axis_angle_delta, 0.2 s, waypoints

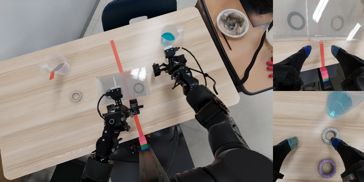R 417 -227 26, 67 5 -74, 8 -100 0, 93. L 244 19 94, 33 -21 -92, -9 -98 19, 56. Camera 152 -1 768, 20 -6 -98, -29 -96 0

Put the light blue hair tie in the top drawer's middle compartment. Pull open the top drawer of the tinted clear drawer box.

right position: 0.1 0.0 -1.0; rotation: 0.19 0.69 0.70 0.6; gripper: 9.3
left position: 0.9 -0.3 -1.1; rotation: 0.13 -0.13 0.98 0.9; gripper: 5.3
